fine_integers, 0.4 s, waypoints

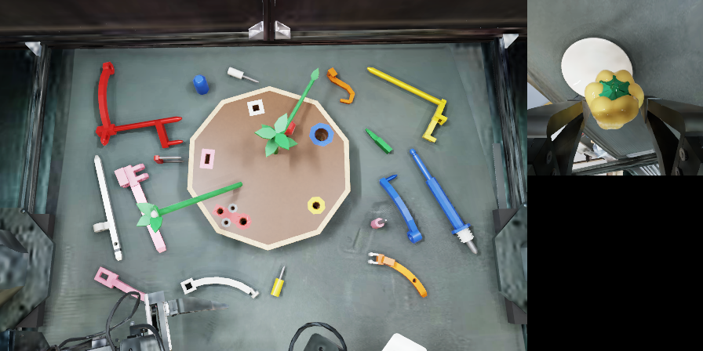R -176 -158 82, -15 -17 -97, 87 -50 -5, 44. L -93 70 86, 17 -94 -30, 97 21 -12, 63. Camera 2 5 718, 22 1 -98, -1 -100 -1
-17590,-15832,8153,26393,15376,-3352,4433,-9341,6954,8555,11915,16178,-10163,6340

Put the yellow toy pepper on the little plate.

-19815,-15716,6233,25537,16131,-3306,0,-9356,6938,8605,11916,16159,-10172,6340
